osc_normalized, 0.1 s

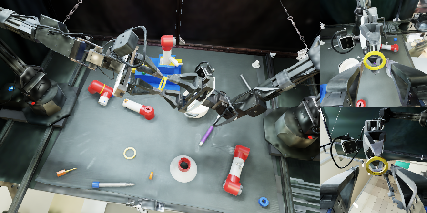R -58 -10 304, 0 91 42, -1 42 -91, 61. L -57 10 306, 0 -91 -42, -100 0 -1, 44. Camera -426 -59 777, 53 9 -84, 15 -99 -2

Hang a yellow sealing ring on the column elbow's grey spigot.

[0.003, -0.002, 0.000, -0.011, -0.002, 0.001, -0.82, 0.000, 0.000, 0.000, 0.000, 0.000, 0.000, -0.27]
